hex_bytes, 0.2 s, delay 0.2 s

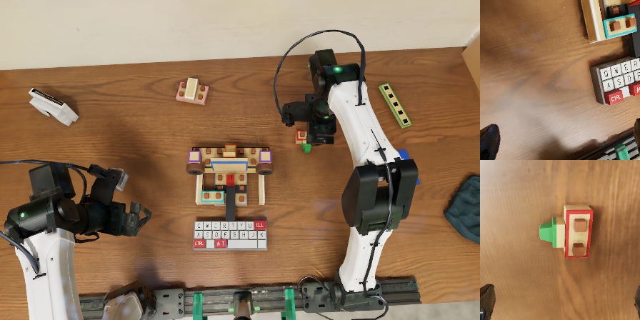R 192 777 387, 1 100 6, 3 -6 100, 92. L -259 714 145, 34 90 28, 93 -29 -21, 92. Camera 911, -1 94 35, 100 1 0

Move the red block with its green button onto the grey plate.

80181687081580480301D7FB7FE7F78088037DE019
